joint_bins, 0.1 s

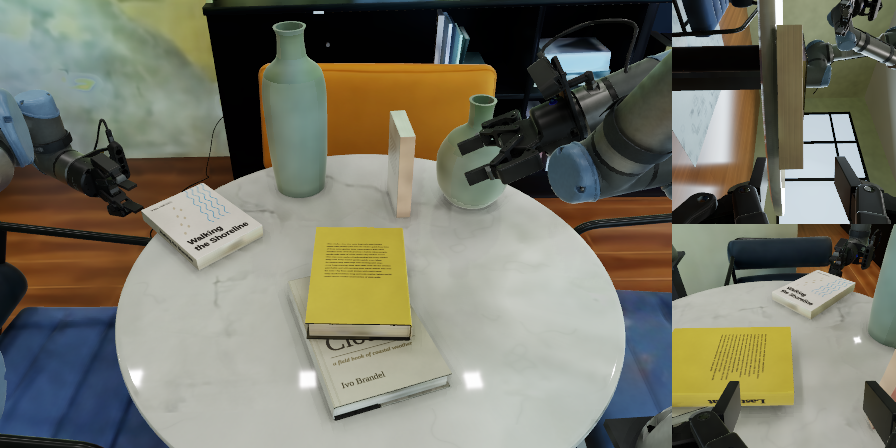R joints -76 -102 -138 4 147 -52, 414 -279 185, 10 88 -46, 99 -11 0, 83. L joints -77 -168 -34 -158 51 89, 623 311 18, -62 -78 1, 0 0 100, 48. Camera -297 -59 616, 80 -3 -60, -5 -100 -3

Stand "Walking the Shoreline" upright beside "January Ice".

128 128 128 128 128 128 241 127 131 121 132 127 128 141
